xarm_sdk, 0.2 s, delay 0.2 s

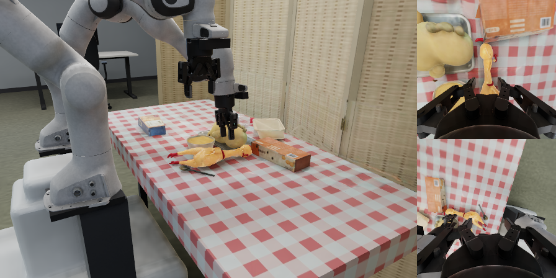R 310 -358 304, 0 0 -100, -98 -20 0, 80. L 494 -229 98, 2 -14 -99, -7 -99 14, 55. Camera -124 -1156 501, 47 81 -35, 87 -50 -1
right.set_servo_cartesian([309.6, -357.7, 304.1, -180.0, -0.1, -78.4])
right.set_gripper_position(799)
left.set_servo_cartesian([494.0, -228.7, 97.9, 172.1, -1.7, -3.8])
left.set_gripper_position(549)

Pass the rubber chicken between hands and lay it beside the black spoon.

right.set_servo_cartesian([309.4, -357.4, 304.1, -180.0, 0.0, -78.4])
right.set_gripper_position(800)
left.set_servo_cartesian([497.4, -245.0, 107.9, 171.4, 0.4, -1.6])
left.set_gripper_position(546)
